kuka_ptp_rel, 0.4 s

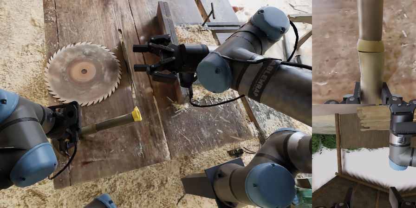R joints -64 -84 -121 -153 219 2, 397 -20 332, 20 98 0, -98 20 1, 54. L joints -71 -78 -144 -53 75 -246, 325 194 58, -2 -30 -95, -100 9 -1, 31. Camera 126 71 724, 33 -24 -91, -29 -95 14

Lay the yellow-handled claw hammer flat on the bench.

R: GRIP(54.8)
L: PTP_REL {A1 -11.01, A2 -4.73, A3 -0.85, A4 10.61, A5 11.03, A6 -11.34}
L: GRIP(0.0)
